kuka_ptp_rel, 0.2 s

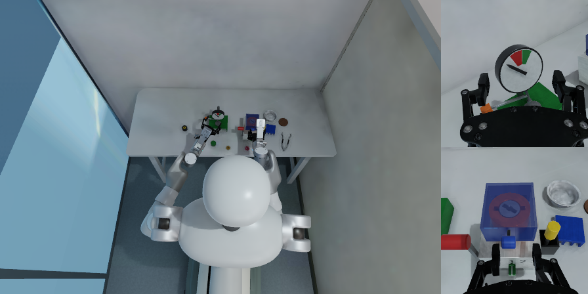R joints 15 -1 -18 -108 21 60 -30, 559 -116 125, 86 4 -51, 4 -100 -1, 38. L joints -13 24 25 -93 -11 1 -1, 590 114 154, 91 -40 6, -37 -89 -26, 71. Camera -165 26 1303, 46 3 -89, 7 -100 0

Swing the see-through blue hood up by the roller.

R: PTP_REL {A1 2.52, A2 -3.39, A3 0.82, A4 2.81, A5 0.47, A6 3.74, A7 -2.84}
